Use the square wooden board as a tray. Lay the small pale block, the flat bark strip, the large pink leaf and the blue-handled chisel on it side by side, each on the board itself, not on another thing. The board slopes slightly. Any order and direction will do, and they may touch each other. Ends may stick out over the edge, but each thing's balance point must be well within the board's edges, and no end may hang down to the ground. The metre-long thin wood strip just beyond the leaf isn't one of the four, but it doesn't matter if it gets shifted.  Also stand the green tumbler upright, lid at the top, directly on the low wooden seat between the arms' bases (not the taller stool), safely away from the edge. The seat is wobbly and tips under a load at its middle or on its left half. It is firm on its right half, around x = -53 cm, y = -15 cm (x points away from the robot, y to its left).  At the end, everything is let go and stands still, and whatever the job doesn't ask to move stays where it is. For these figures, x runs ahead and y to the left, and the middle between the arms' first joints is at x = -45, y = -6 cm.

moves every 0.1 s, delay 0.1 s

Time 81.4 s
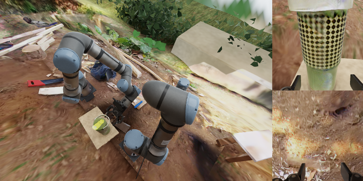C559 R582777380499600500434499425066 L449747329434538435429496570087

L504489503
L503493502
L502497501
L501498501
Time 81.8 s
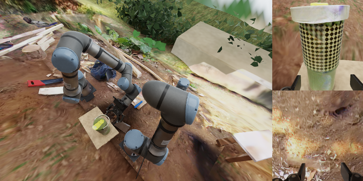C559 R582777380499600500434499425066 L450744330434538435429496570087

hold
hold
hold
hold
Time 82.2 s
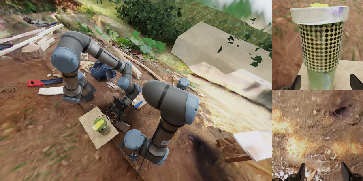C559 R582777380499600500434499425066 L450743330434538435429496570087

hold
hold
hold
hold
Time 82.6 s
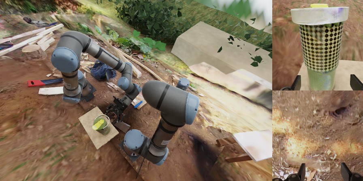C559 R582777380499600500434499425066 L450743330434538435429496570087

hold
hold
hold
hold
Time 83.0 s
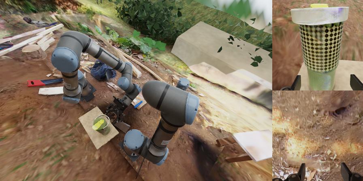C559 R582777380499600500434499425066 L450743330434538435429496570087

done
